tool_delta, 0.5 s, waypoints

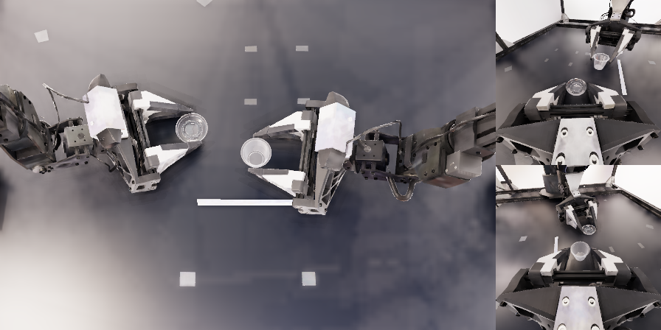R 13 766 231, -92 36 14, 15 1 99, 46. L -91 786 276, 90 35 26, 28 -1 -96, 46. Camera 798, 0 96 27, 100 1 0

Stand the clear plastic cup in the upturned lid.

R499499499500500500454 L504500485500500500514
